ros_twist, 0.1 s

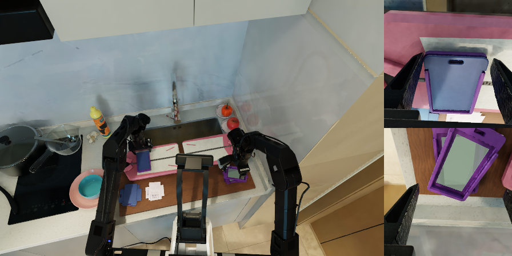R 352 -207 109, 0 0 -100, 97 24 0, 86. L 443 264 56, -2 0 -100, 24 -97 0, 67. Camera -104 2 1071, 57 1 -82, 4 -100 1

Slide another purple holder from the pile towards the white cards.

right_twist: {linear: {x: 0.000, y: 0.000, z: 0.000}, angular: {x: 0.00, y: 0.00, z: 0.00}}
right_gripper: {position: 0.086}
left_twist: {linear: {x: -0.030, y: -0.007, z: -0.020}, angular: {x: 0.01, y: 0.04, z: -0.01}}
left_gripper: {position: 0.053}
